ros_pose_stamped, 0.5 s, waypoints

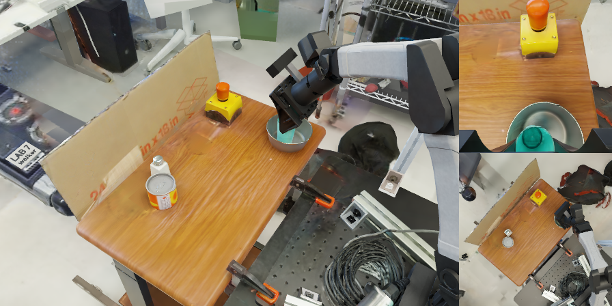R 452 -229 71, 58 7 -81, 6 -100 -5, 46. Camera 166 420 706, 40 -55 -73, -81 -59 1
pose: {position: {x: 0.4524, y: -0.2291, z: 0.0709}, orientation: {x: -0.952, y: -0.019, z: -0.303, w: 0.032}}
gripper: {position: 0.0456}

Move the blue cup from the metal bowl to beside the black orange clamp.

pose: {position: {x: 0.4358, y: -0.1926, z: 0.1444}, orientation: {x: -0.942, y: 0.000, z: -0.335, w: 0.005}}
gripper: {position: 0.0344}
